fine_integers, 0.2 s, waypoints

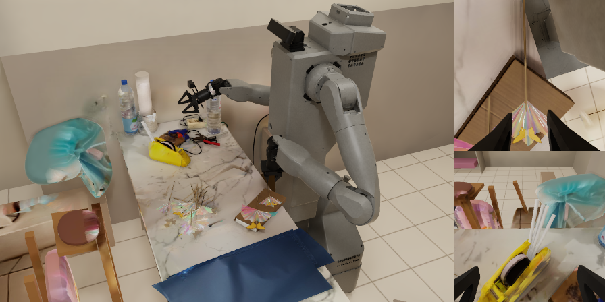R 450 -411 275, 93 -2 -37, -1 -100 0, 89. L 185 79 107, -5 -15 -99, -95 33 0, 32. Camera 896 1432 1300, -29 -77 -56, -94 35 0
45025,-41113,27539,25915,-151,17551,8940,18530,7861,10673,17437,-24461,1409,3198

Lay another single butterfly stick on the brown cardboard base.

45024,-41125,27542,25908,-146,17555,8940,18753,12145,12126,17636,-24596,1200,3286
